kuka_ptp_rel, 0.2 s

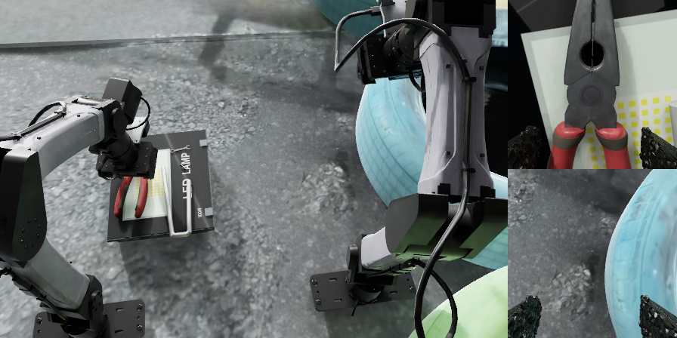R joints -12 76 100 -84 -7 -13, 272 -299 332, 51 1 -86, 3 -100 1, 65. L joints -18 91 58 -47 -1 -9, 291 167 76, 17 -4 -98, -18 -98 1, 65. Camera -230 -11 850, 54 -8 -84, -14 -99 0

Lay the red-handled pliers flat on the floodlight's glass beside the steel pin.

R: GRIP(65.5)
L: PTP_REL {A1 1.39, A2 -2.75, A3 6.05, A4 -8.85, A5 0.37, A6 1.49}
L: GRIP(65.9)
